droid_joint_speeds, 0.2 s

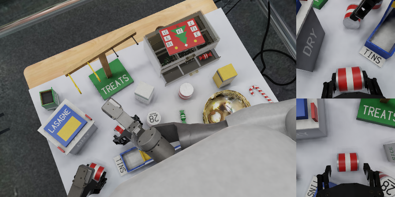R joints 20 21 -79 -94 72 27 -57, 300 30 73, 46 20 -87, 41 -91 0, 70. L joints 38 29 9 -97 3 4 -28, 220 174 37, 47 -53 -71, -75 -66 -1, 52. Camera 123 31 1012, 24 -12 -96, -44 -90 0

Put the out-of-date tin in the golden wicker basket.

[0.01, -0.08, -0.05, 0.26, -0.09, -0.10, 0.18, 0.03, 0.00, 0.00, 0.00, 0.01, -0.02, -0.02, 0.00, 0.84]
